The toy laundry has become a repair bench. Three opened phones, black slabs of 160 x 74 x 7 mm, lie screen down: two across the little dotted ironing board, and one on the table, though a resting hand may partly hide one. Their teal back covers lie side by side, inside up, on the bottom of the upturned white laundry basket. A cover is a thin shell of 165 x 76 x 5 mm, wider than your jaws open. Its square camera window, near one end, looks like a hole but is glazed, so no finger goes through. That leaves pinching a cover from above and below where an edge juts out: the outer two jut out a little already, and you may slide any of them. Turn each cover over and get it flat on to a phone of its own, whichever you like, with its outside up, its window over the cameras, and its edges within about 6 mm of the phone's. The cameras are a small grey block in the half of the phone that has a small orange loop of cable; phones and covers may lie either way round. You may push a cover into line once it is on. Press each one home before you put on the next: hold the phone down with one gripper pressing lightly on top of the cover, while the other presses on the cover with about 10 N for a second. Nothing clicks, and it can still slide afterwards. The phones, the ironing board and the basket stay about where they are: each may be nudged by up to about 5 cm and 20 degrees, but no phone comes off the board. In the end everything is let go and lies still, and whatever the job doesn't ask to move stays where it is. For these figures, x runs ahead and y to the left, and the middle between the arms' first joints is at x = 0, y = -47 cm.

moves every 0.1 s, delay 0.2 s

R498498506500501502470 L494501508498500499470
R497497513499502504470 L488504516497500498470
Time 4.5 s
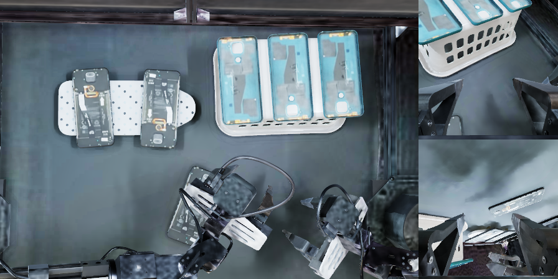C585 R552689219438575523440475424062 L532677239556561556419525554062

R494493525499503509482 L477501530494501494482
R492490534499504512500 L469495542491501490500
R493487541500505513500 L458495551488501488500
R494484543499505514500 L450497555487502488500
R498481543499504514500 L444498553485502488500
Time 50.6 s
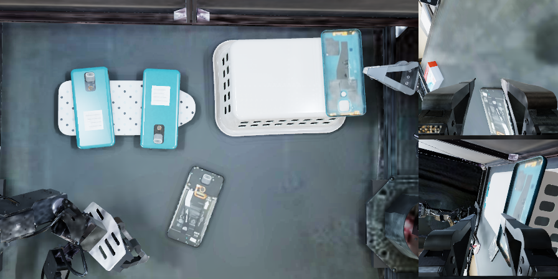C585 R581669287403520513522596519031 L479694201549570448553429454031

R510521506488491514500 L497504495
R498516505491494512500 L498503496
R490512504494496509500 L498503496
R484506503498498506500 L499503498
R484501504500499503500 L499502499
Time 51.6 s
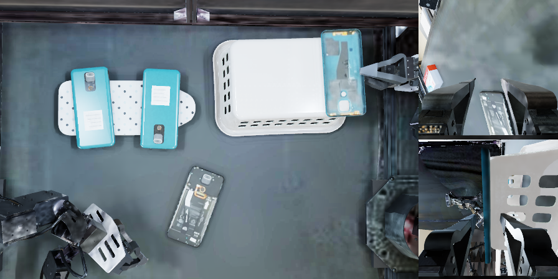C585 R580681288400501494501600498031 L479695199548570448553429453031

R502499502
R502499502
R502499502
R502499501
hold
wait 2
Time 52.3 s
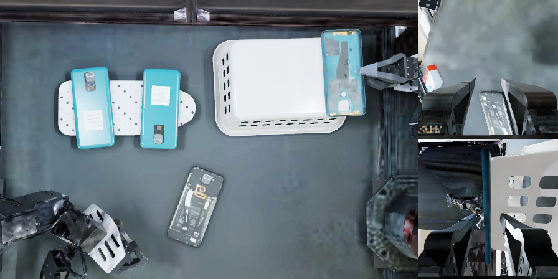C585 R580681288400500494500600498031 L479695199548571448553429453031

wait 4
R500500500500500500469
R500500501500500500469
R500501501500500500483
R500500500
hold
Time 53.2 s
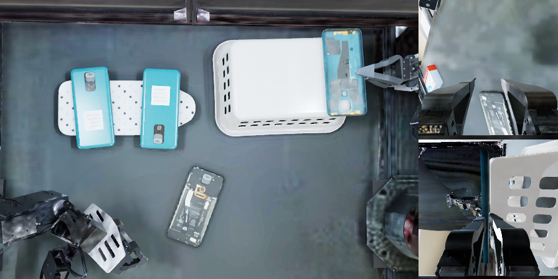C585 R580681288400500494500600499002 L479695199548571448553429453031

hold
R501492500
R503484500
R500476499497500499499
R495473498495500499499
R481468493487500498499
R467465488480499498499
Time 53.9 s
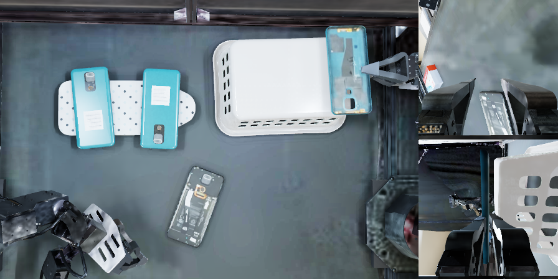C585 R581676289400500494500600496002 L479695199548571448553429453031

R450463480472498501499
R439463475466498503499
R432469471462497506499
R430475470460496509499
R429485468458498510499
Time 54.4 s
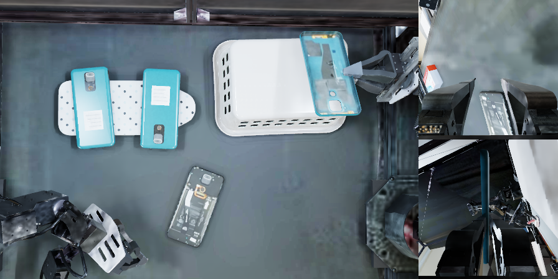C585 R563660282400497493500590457002 L479695199548571448553429453031

R429492468456499510499
R433500466455503507499
R437507465454505504499
R448514464453508500499
R456518463453510497499
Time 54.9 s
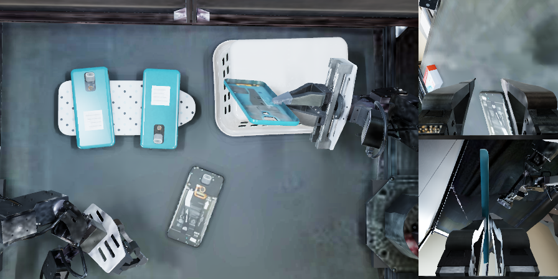C585 R532655268402480500491543410002 L479695199548571448553429453031

R467524461452512494499
R474530458450512492499
R481535454447513491499
R486539451445513489499
R492539452444515491499
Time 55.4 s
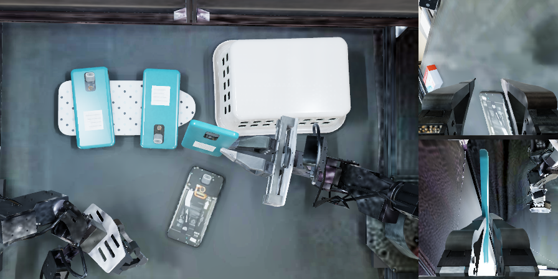C585 R514665250403497526476471407002 L479695199548571448553429453031

R496537455444517492499
R497530458446519495499
R498527460448519497499
R498522464456517499499
R498518468464515499499
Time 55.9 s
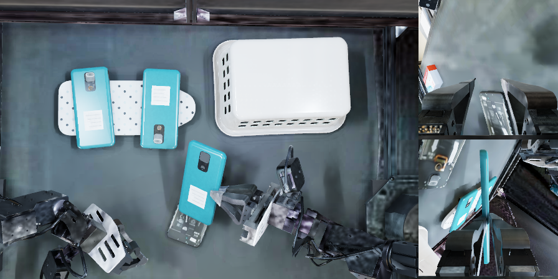C585 R512682231415538535451418470002 L479695199548571448553429453031

R497519475475510499499
R495520480482507499499
R495520488492503499499
R494520492
R494514494
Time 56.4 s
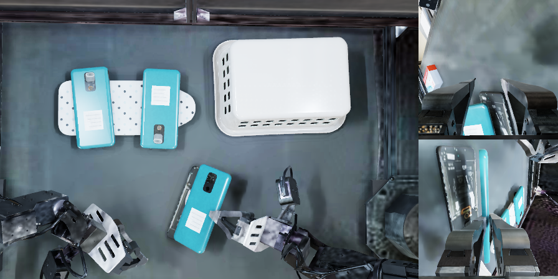C585 R512692221423555531449417521002 L479695199548571448553429453031

R494508495502497500499
R496503495502497500499
R496500495502497500499
R496498495501497500499
R496498495501497500499
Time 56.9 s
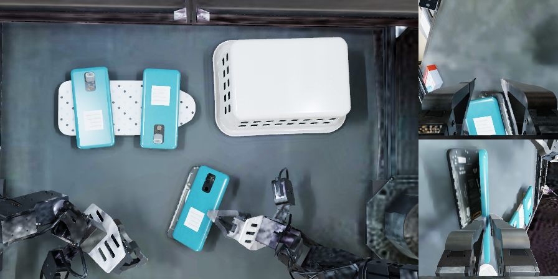C585 R512697221424557531449418523002 L479695199548571448553429453031

R497499495501497500499
R496498495501497501499
R497499496
R498500498
hold
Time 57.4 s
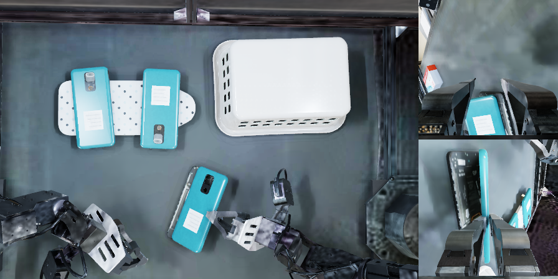C585 R511697220423556530448417522002 L479695199548571448553429453031

hold
hold
hold
hold
R500502501500501498531
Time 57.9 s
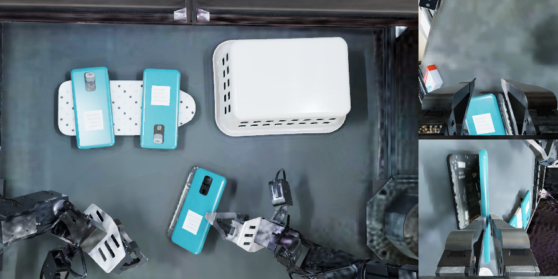C585 R511697219422556530448417521002 L479695199548571448553429453031

R499502502499501497531
R501508501497500493522
R503512500496500491500
R503513502494500489500
R502514503493500487500
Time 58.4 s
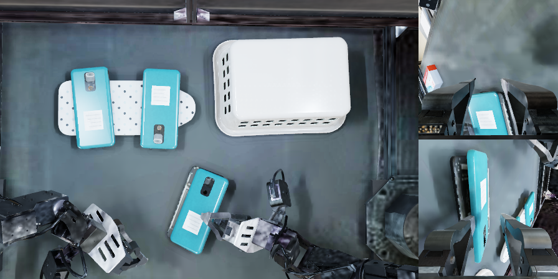C585 R511698219425560528444420522031 L479695199548571448553429453031

R500511503492501487500
R499507502492502488500
R505504499494502492500
R511505496496503494500
R512503495499502497500
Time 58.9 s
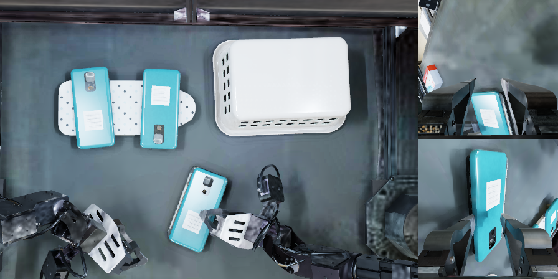C585 R511703219437575522430434526031 L479695199548571448553429453031

R513501495
R513502495500501499500
R512504497
R502504501
R495504505
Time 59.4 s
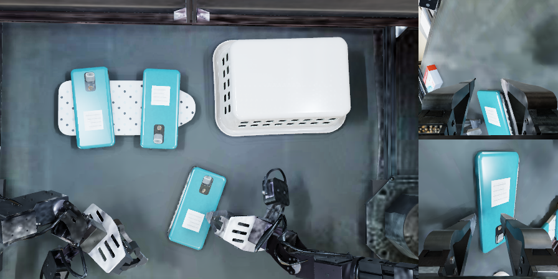C585 R515705217441578523428437529031 L479695199548571448553429453031

R491504506
R488501507499501500500
R491500506
R493500505
R497500503
